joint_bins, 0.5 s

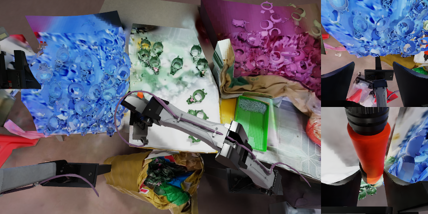R joints 64 144 130 -52 1 -117, 297 119 62, 20 34 -92, -4 94 34, 46. L joints 11 86 110 -88 4 9, 276 448 311, 44 1 -90, 2 -100 0, 87. Camera 74 11 705, 34 1 -94, 3 -100 0

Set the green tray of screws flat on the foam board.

128 126 124 131 127 127 200 128 128 128 128 128 128 255
